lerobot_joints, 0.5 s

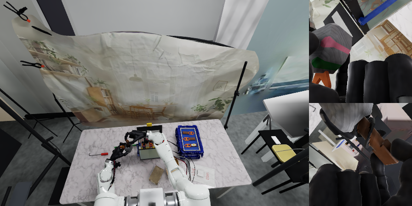R joints -56 -97 71 -70 -14 -26 49, 442 163 371, -71 71 -1, -71 -71 0, 21, tips -12 -141 196, -3 -163 188, -30 -137 94, -13 -136 82, 2 -128 80. L joints 103 -84 -107 -107 16 -19 -30, 430 178 265, 9 -100 1, 99 9 -12, 43, tips -41 140 190, -29 185 186, -29 139 86, -18 136 76, 1 131 70. Camera -122 -17 1337, 70 -4 -71, -8 -100 -2
{"right_j1.pos": -56.0, "right_j2.pos": -96.8, "right_j3.pos": 70.8, "right_j4.pos": -69.9, "right_j5.pos": -13.6, "right_j6.pos": -26.0, "right_j7.pos": 48.8, "right_grip.pos": 23, "right_thumb_x.pos": -12.4, "right_thumb_y.pos": -140.8, "right_thumb_z.pos": 195.8, "right_index_x.pos": -2.7, "right_index_y.pos": -163.5, "right_index_z.pos": 187.7, "right_middle_x.pos": -29.7, "right_middle_y.pos": -137.2, "right_middle_z.pos": 94.3, "right_ring_x.pos": -13.3, "right_ring_y.pos": -136.3, "right_ring_z.pos": 82.4, "right_little_x.pos": 1.9, "right_little_y.pos": -128.3, "right_little_z.pos": 80.1, "left_j1.pos": 103.4, "left_j2.pos": -84.0, "left_j3.pos": -106.9, "left_j4.pos": -106.9, "left_j5.pos": 16.2, "left_j6.pos": -19.0, "left_j7.pos": -30.5, "left_grip.pos": 45, "left_thumb_x.pos": -41.1, "left_thumb_y.pos": 139.5, "left_thumb_z.pos": 190.0, "left_index_x.pos": -29.5, "left_index_y.pos": 184.6, "left_index_z.pos": 185.9, "left_middle_x.pos": -29.0, "left_middle_y.pos": 139.1, "left_middle_z.pos": 85.7, "left_ring_x.pos": -18.0, "left_ring_y.pos": 136.3, "left_ring_z.pos": 75.9, "left_little_x.pos": 0.9, "left_little_y.pos": 130.6, "left_little_z.pos": 69.7}

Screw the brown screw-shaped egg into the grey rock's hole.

{"right_j1.pos": -66.0, "right_j2.pos": -96.5, "right_j3.pos": 69.9, "right_j4.pos": -84.6, "right_j5.pos": -24.5, "right_j6.pos": -16.2, "right_j7.pos": 39.3, "right_grip.pos": 0, "right_thumb_x.pos": -13.0, "right_thumb_y.pos": -140.8, "right_thumb_z.pos": 195.8, "right_index_x.pos": -2.8, "right_index_y.pos": -163.7, "right_index_z.pos": 187.9, "right_middle_x.pos": -29.7, "right_middle_y.pos": -137.2, "right_middle_z.pos": 94.2, "right_ring_x.pos": -13.3, "right_ring_y.pos": -136.3, "right_ring_z.pos": 82.4, "right_little_x.pos": 1.9, "right_little_y.pos": -128.3, "right_little_z.pos": 80.1, "left_j1.pos": 109.8, "left_j2.pos": -92.1, "left_j3.pos": -105.3, "left_j4.pos": -115.1, "left_j5.pos": 27.6, "left_j6.pos": -13.7, "left_j7.pos": -20.3, "left_grip.pos": 23, "left_thumb_x.pos": -41.3, "left_thumb_y.pos": 139.6, "left_thumb_z.pos": 190.0, "left_index_x.pos": -29.6, "left_index_y.pos": 184.8, "left_index_z.pos": 185.9, "left_middle_x.pos": -29.0, "left_middle_y.pos": 139.1, "left_middle_z.pos": 85.7, "left_ring_x.pos": -18.0, "left_ring_y.pos": 136.3, "left_ring_z.pos": 75.9, "left_little_x.pos": 0.9, "left_little_y.pos": 130.5, "left_little_z.pos": 69.7}
